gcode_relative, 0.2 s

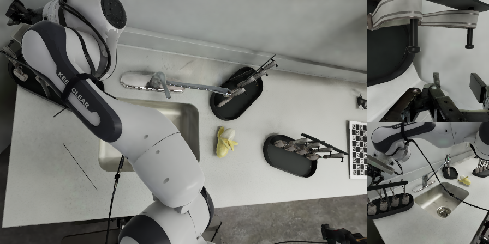R 805 389 318, 19 65 -74, 32 67 67, 45. Camera 441 204 1018, 15 -36 -92, -4 -93 36

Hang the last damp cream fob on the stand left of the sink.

G91 G1 X-19.0 Y-32.1 Z34.4 A-0.1 B-0.1 C-0.2 S85.4
